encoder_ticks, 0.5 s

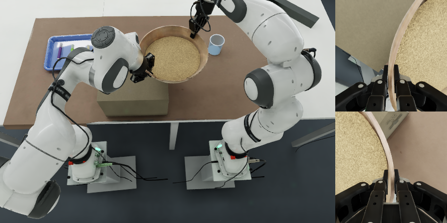R joints 2 -4 13 -99 20 83 -28, 437 -178 342, -28 26 -92, 64 -66 -39, 12. L joints -9 -54 -38 -134 -36 110 -78, 231 24 345, 27 -29 -92, 67 -63 40, 11. Camera -266 -30 1092, 39 -2 -92, -3 -100 1
2072,1998,2197,926,2279,2998,1733,12,1947,1437,1617,526,1638,3303,1163,11

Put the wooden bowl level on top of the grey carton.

2110,2023,2239,937,2315,3047,1823,0,1900,1340,1741,412,1666,3286,1291,0
